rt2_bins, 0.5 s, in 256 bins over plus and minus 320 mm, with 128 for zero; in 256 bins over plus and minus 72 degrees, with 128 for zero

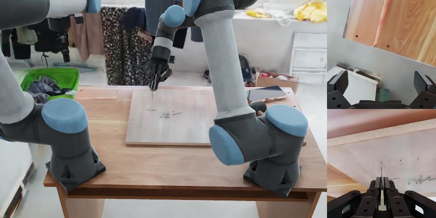R 405 86 59, -74 18 -65, -24 -97 1, 4. L 367 404 211, 0 -1 -100, -94 -33 0, 85. Camera -791 -2 837, 80 3 -60, 4 -100 0

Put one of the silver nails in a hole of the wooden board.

0 128 128 127 128 128 128 255 128 128 128 128 128 128 0
